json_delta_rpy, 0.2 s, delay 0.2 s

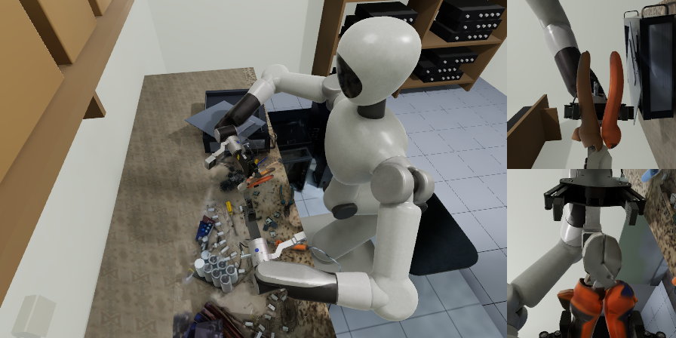R 360 -8 235, -33 94 -11, 14 -7 -99, 53. L 411 100 240, 10 -99 9, 9 -8 -99, 69. Camera 468 596 990, -11 -65 -75, -99 16 0

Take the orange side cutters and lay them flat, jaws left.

{"right": {"position": {"x": 0.2, "y": -0.2, "z": 0.5}, "grip": 0.16}, "left": {"position": {"x": -2.4, "y": -3.5, "z": 0.1}, "rotation": {"roll": 0.6, "pitch": -1.8, "yaw": -0.7}}}
